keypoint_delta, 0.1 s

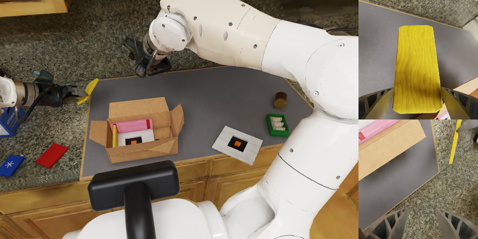R -121 372 636, -43 70 57, -82 -57 9, 34. L -348 514 641, 57 56 60, 79 -57 -22, 52. Camera 735, 0 69 72, 100 0 0

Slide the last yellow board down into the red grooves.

R500500500496498500504503499 L529483501480510506548465491
